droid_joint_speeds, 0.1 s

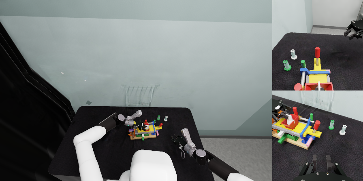R joints 51 90 -85 -122 73 -1 -6, 427 -237 178, 75 46 -47, 52 -85 0, 21. L joints -81 33 108 -67 -72 -3 -39, 525 -14 148, 14 -86 -50, -99 -17 0, 4. Camera -79 65 1197, 70 2 -71, 5 -100 3

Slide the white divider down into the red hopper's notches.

[0.00, 0.00, 0.00, 0.00, 0.00, 0.00, 0.00, 0.70, 0.01, -0.01, 0.00, 0.01, 0.00, -0.01, 0.00, 1.00]
